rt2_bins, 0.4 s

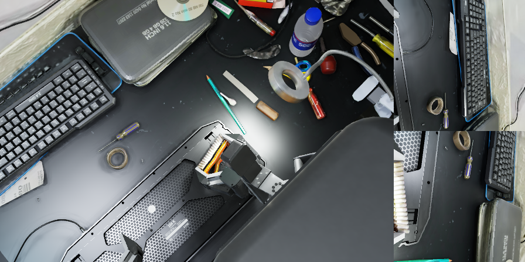R 251 -71 46, 78 10 -62, 13 -99 1, 86. L 262 222 120, 81 -15 -57, -16 -99 2, 107. Camera 174 45 879, 16 -15 -98, -68 -73 0

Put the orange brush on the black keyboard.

0 128 128 127 128 128 128 0 128 128 128 128 128 128 0
